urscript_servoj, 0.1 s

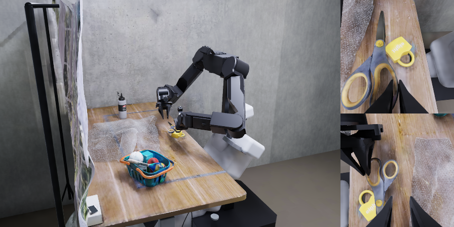R joints -33 22 46 -102 -51 29 73, 367 11 151, 10 61 -79, 99 -16 0, 26. L joints 26 -41 -49 101 47 -51 -45, 295 85 94, -7 -69 -72, -100 8 2, 8. Camera 947 1686 824, -32 -88 -34, -94 34 0
servoj([-0.5782, 0.3810, 0.7995, -1.7835, -0.8832, 0.5053, 1.2779]) # right
rq_move(189) # right
servoj([0.4618, -0.7234, -0.8566, 1.7692, 0.8133, -0.8872, -0.7866]) # left
rq_move(233) # left

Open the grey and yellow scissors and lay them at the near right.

rq_move(188) # right
servoj([0.4716, -0.7021, -0.8641, 1.7873, 0.8230, -0.8688, -0.8107]) # left
rq_move(255) # left
